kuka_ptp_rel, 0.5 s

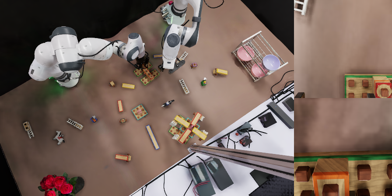R joints 37 37 33 -116 -58 140 -74, 241 30 42, 27 2 -96, -10 99 -1, 32. L joints -20 7 -27 -124 5 130 -55, 387 133 211, 0 -1 -100, 10 -99 1, 66. Camera 724 -233 1329, -19 12 -97, 53 85 0

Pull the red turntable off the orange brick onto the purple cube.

R: GRIP(0.0)
L: PTP_REL {A1 -4.85, A2 6.31, A3 -0.28, A4 2.80, A5 4.09, A6 1.89, A7 -7.99}
L: GRIP(65.7)
